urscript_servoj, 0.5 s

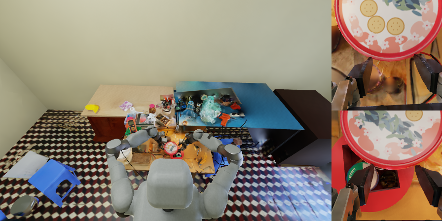R joints 20 52 -82 68 47 -8 -50, 543 -101 85, 1 52 -85, 100 -2 0, 57. L joints -15 -61 68 -71 -31 31 54, 543 47 89, 0 -32 -95, -100 -1 0, 54. Camera -114 9 1317, 69 2 -72, 4 -100 1
servoj([0.3474, 0.8997, -1.4298, 1.1875, 0.8259, -0.1389, -0.8780]) # right
rq_move(111) # right
servoj([-0.2631, -1.0579, 1.1814, -1.2452, -0.5408, 0.5397, 0.9414]) # left
rq_move(119) # left

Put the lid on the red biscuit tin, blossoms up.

servoj([0.3550, 0.8111, -1.4387, 1.2665, 0.8087, -0.1085, -0.8769]) # right
rq_move(113) # right
servoj([-0.2484, -1.0873, 1.1668, -1.3167, -0.5623, 0.6166, 0.8851]) # left
